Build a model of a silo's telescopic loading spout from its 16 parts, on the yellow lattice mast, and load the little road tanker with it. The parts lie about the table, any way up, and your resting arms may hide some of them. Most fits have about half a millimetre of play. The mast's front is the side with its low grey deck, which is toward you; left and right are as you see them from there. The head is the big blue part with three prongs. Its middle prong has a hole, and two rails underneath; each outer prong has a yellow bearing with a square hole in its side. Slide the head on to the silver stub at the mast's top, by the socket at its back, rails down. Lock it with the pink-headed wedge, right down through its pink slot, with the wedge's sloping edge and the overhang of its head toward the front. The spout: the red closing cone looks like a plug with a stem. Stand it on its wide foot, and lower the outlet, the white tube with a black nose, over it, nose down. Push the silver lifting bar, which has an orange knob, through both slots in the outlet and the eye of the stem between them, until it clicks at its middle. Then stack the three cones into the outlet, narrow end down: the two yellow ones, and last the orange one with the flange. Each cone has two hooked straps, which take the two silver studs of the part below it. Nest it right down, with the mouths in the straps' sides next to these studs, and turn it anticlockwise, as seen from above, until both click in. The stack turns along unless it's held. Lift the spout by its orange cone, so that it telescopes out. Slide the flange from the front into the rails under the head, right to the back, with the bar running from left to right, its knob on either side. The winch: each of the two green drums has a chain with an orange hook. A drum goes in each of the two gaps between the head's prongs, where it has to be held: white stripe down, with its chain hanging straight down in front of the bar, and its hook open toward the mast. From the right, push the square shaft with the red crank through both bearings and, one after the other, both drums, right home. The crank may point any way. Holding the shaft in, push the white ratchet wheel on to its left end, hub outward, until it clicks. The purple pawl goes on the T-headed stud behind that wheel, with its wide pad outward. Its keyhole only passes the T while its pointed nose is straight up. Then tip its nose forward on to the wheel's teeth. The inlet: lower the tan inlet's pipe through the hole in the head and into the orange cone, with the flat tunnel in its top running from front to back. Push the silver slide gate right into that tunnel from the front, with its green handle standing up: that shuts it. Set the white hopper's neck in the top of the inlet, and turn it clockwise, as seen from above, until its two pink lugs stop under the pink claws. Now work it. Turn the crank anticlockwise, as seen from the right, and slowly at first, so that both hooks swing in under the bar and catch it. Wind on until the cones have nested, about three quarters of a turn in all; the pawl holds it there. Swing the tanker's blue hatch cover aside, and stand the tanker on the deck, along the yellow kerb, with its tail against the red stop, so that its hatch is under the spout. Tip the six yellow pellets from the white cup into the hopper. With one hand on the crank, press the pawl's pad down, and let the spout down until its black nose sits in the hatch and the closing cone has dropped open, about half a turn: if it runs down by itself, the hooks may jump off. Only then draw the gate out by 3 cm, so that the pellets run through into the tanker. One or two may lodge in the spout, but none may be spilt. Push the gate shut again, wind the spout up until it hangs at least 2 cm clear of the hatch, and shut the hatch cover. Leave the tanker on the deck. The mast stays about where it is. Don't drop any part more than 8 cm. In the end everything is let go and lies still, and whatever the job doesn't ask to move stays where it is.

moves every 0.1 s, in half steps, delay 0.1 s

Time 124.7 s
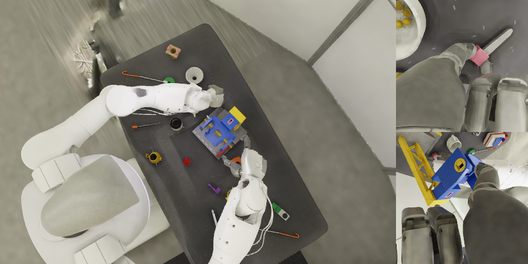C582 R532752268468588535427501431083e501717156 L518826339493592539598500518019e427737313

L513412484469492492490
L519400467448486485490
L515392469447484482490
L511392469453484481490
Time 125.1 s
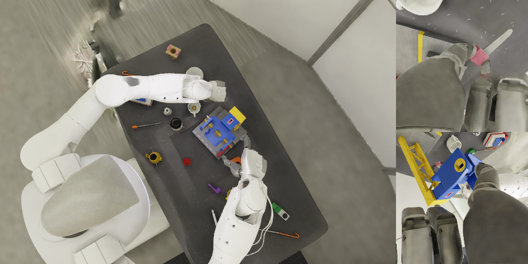C582 R532752268468588535427501431083e501717156 L520808334498599513597499525019e421729319

L506392476457482482490
L502392478460480481490
L498390477461480479490
L497390479464482479490
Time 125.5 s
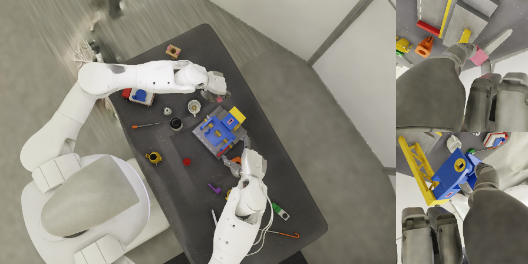C582 R532752268468588535427501431083e501717156 L522784327513597481592496539019e412723326

L496392476466482478490
L496392473468480477490
L499392468464480474490
L502396463464480474490
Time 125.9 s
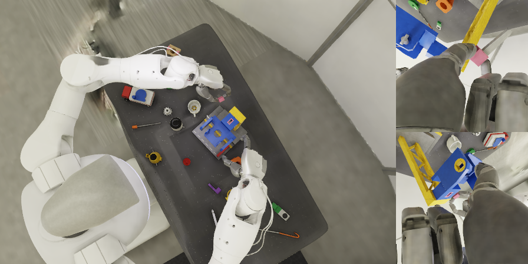C582 R532752268468588535427501431083e501717156 L521761321532586460585493553019e401721331

L511410445461482472490
L519422431456482472490
L533462416456486479490
L545494408458490484490
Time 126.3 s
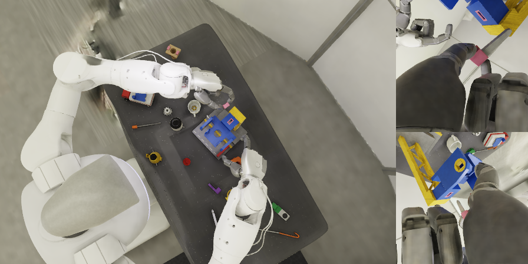C582 R532752268468588535427501431083e501717156 L525743308554562443575495566019e396723332

L529506440477496492490
L506504483494500498490
hold
hold
